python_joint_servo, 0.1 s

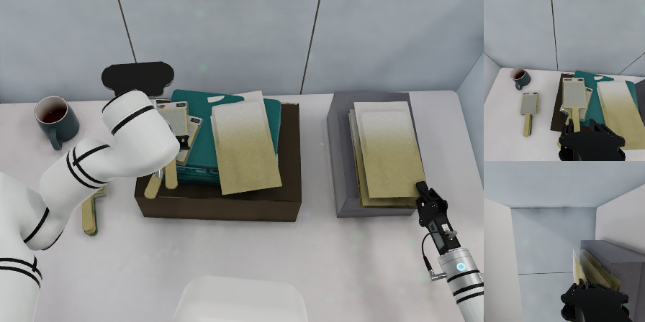R joints -16 104 -94 -57 -15 -53 129, 393 -368 171, 98 21 -4, -4 -1 -100, 6. L joints -68 -101 99 93 143 116 -240, 434 117 266, 42 4 -91, 10 -100 0, 39. Camera -1 -3 1030, 47 -2 -88, -2 -100 1
right.servo_j([-0.273, 1.815, -1.635, -0.986, -0.268, -0.933, 2.244])
right.gripper.move(0.006)
left.servo_j([-1.185, -1.761, 1.723, 1.621, 2.500, 2.019, -4.186])
left.gripper.move(0.039)

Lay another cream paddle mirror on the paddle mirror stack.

right.servo_j([-0.268, 1.817, -1.633, -0.970, -0.267, -0.947, 2.239])
right.gripper.move(0.000)
left.servo_j([-1.171, -1.763, 1.738, 1.618, 2.505, 1.998, -4.187])
left.gripper.move(0.040)
